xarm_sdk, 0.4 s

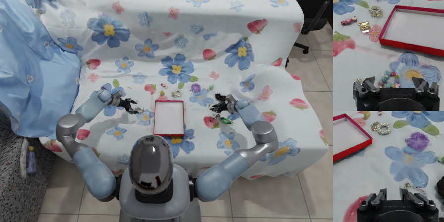R 623 -367 66, 40 48 -78, 77 -63 0, 29. L 617 178 60, 18 -62 -76, -96 -29 1, 83. Camera -137 -48 1365, 49 1 -87, 1 -100 0
right.set_servo_cartesian([622.9, -366.5, 65.6, 180.0, -38.7, 50.6])
right.set_gripper_position(234)
left.set_servo_cartesian([616.8, 177.9, 59.8, 179.0, -40.4, -72.3])
left.set_gripper_position(678)

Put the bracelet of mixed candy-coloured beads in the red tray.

right.set_servo_cartesian([622.7, -388.3, 55.9, 180.0, -38.8, 50.0])
right.set_gripper_position(250)
left.set_servo_cartesian([614.2, 195.6, 60.6, 176.9, -38.8, -70.9])
left.set_gripper_position(742)
